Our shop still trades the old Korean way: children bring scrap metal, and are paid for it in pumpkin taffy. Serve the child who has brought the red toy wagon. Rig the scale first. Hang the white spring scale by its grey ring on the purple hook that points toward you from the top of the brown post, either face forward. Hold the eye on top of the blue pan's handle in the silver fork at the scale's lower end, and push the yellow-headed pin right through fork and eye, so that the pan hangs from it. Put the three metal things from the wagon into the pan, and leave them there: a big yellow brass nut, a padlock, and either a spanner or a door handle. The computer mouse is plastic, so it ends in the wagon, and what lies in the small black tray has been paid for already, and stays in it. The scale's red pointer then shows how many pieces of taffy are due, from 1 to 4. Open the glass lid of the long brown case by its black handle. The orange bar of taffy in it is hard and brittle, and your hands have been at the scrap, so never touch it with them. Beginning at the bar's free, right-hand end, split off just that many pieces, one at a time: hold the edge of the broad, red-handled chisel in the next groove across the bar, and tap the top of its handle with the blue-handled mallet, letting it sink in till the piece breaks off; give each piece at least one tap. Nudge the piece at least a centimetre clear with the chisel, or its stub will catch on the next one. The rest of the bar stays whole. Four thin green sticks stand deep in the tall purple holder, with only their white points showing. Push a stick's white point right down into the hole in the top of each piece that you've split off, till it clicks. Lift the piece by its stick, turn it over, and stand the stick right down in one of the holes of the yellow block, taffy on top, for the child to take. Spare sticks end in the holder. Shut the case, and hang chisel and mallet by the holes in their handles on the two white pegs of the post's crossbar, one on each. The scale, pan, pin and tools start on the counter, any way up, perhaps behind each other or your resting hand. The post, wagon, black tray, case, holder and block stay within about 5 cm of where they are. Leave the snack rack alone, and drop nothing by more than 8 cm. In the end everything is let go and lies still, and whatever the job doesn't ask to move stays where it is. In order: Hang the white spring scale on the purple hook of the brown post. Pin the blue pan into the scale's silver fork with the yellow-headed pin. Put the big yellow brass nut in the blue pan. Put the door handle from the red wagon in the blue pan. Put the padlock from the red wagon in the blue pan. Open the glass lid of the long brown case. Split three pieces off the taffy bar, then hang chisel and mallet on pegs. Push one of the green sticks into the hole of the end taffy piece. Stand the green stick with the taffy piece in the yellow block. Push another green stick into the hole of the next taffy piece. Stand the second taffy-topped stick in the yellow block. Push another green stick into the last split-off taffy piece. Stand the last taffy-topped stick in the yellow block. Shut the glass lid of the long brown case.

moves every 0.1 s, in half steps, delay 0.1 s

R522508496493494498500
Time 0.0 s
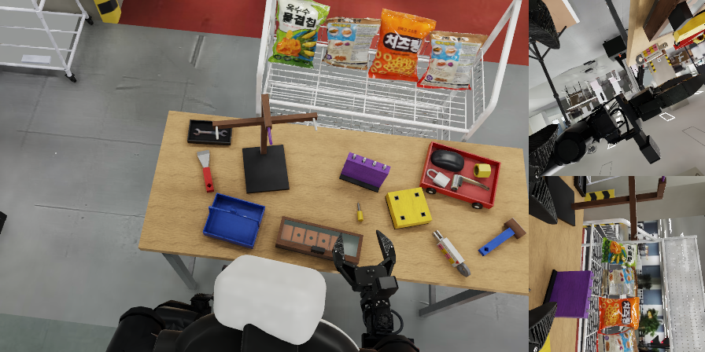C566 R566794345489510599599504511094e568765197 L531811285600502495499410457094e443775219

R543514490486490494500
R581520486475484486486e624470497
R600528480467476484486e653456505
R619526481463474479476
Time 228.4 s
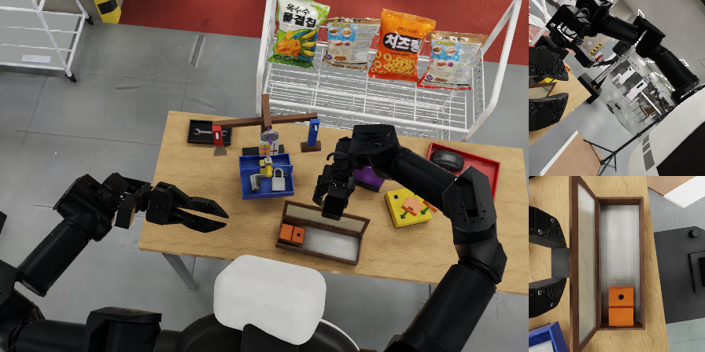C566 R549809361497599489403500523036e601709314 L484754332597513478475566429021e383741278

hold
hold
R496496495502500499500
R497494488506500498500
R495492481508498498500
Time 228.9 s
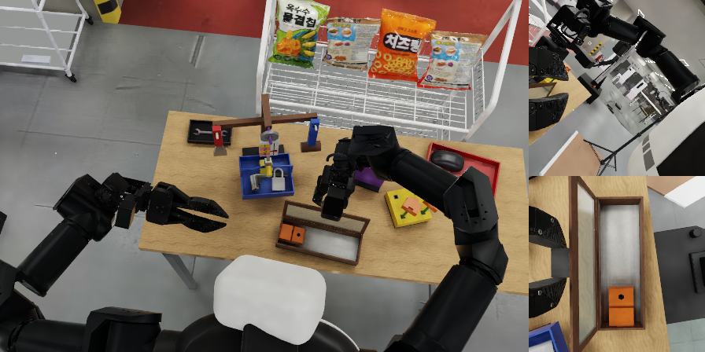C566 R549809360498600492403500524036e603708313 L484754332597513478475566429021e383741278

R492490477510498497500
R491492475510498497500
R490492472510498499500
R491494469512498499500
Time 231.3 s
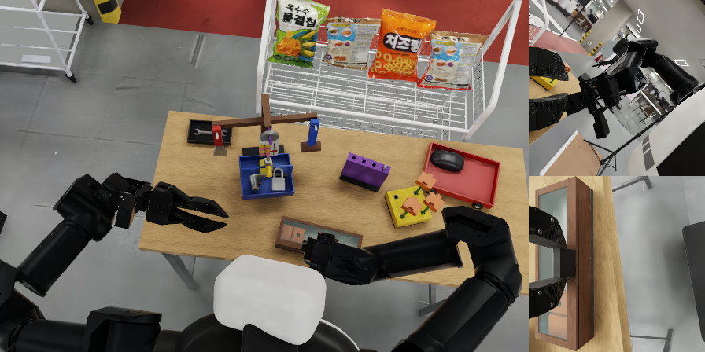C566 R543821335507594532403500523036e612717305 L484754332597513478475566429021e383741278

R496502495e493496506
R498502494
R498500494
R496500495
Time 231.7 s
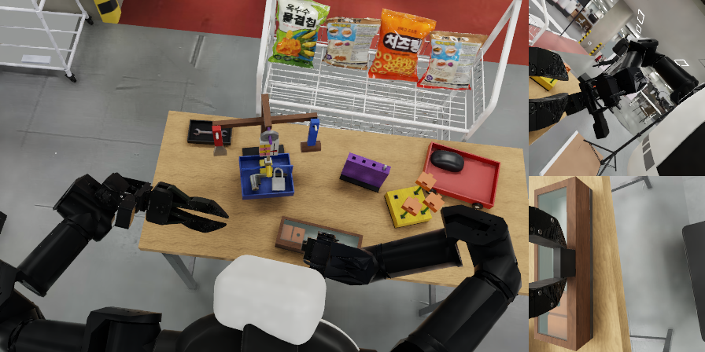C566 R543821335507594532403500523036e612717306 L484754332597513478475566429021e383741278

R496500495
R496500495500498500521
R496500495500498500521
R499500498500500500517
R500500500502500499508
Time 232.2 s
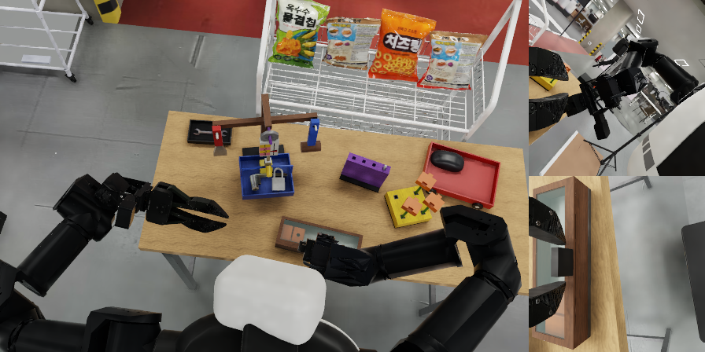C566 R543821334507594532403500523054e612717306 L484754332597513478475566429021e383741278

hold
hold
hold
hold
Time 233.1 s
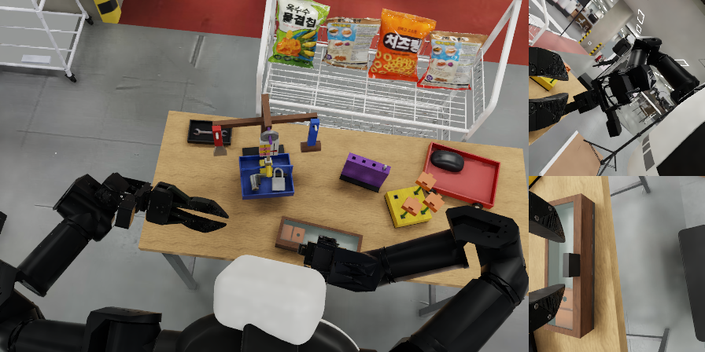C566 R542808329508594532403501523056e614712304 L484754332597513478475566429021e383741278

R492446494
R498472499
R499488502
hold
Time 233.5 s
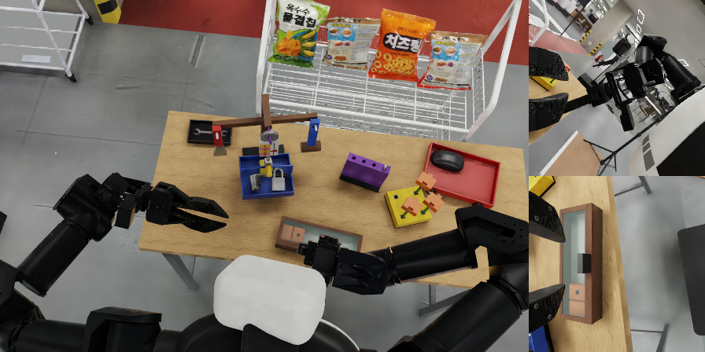C566 R541801328507594533403500523056e616708302 L484754332597513478475566429021e383741278

hold
hold
hold
hold
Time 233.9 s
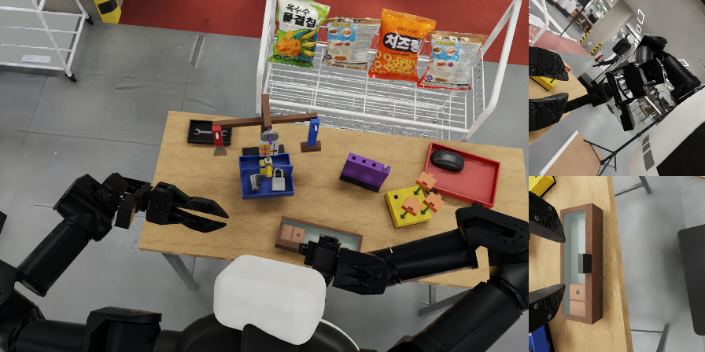C566 R541801328507594533403500523056e616708302 L484754332597513478475566429021e383741278

hold
hold
hold
hold
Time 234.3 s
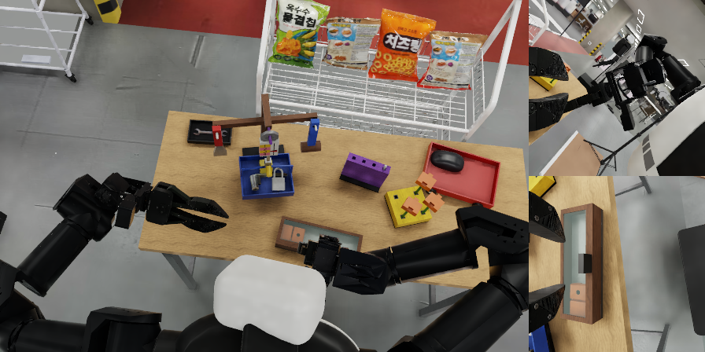C566 R541801328507594533403500523056e616708302 L484754332597513478475566429021e383741278

hold
hold
hold
hold
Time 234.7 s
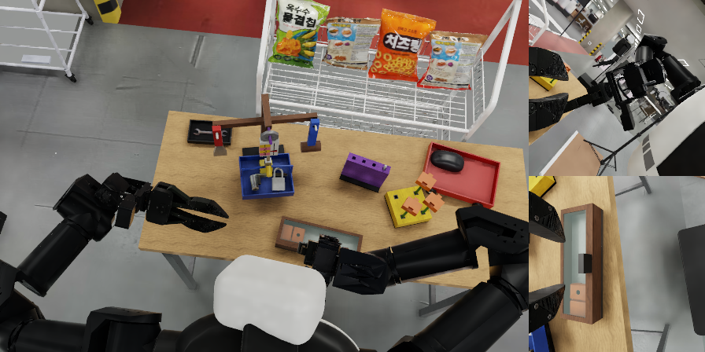C566 R541801328507594533403500523056e616708302 L484754332597513478475566429021e383741278

done
